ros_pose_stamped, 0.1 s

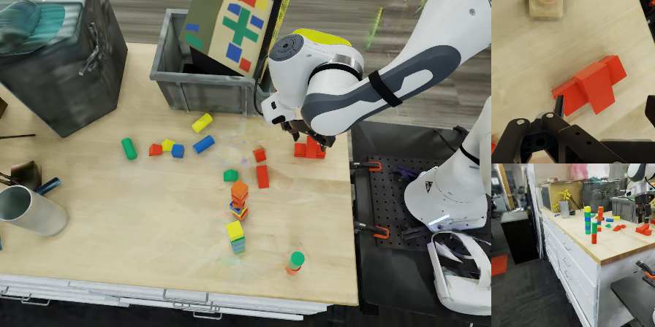R 366 -98 67, -30 1 -95, -83 49 27, 82. Camera 508 364 824, 4 -45 -89, -100 -8 0
pose: {position: {x: 0.3660, y: -0.0976, z: 0.0672}, orientation: {x: 0.496, y: -0.854, z: -0.083, w: 0.129}}
gripper: {position: 0.0816}

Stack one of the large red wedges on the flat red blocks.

pose: {position: {x: 0.3689, y: -0.1024, z: 0.0638}, orientation: {x: 0.402, y: -0.889, z: -0.088, w: 0.201}}
